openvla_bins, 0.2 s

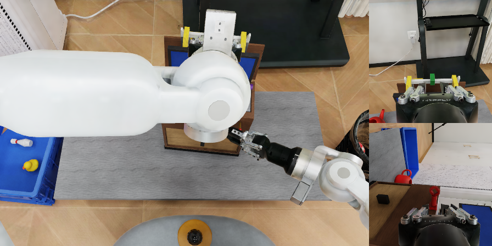R 99 21 843, -86 -37 34, -16 -44 -88, 26. L 62 -171 671, 9 -46 88, 99 10 -5, 32. Camera 1233, 0 -43 -90

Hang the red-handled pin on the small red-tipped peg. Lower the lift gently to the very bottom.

117 124 133 126 131 127 65 129 122 139 128 128 128 78
